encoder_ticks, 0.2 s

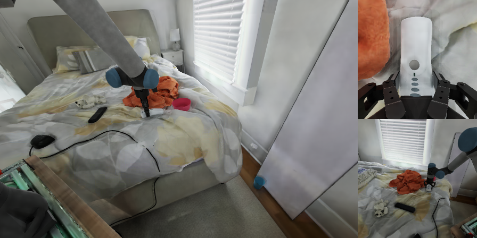R joints -175 -47 104 -146 -90 45, 590 184 27, -1 0 -100, -64 -77 1, 53. Camera 126 -375 452, 66 48 -58, 53 -84 -8
55,1515,3226,383,1025,2554,53

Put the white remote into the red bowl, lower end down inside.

31,1421,3259,437,1017,2584,13
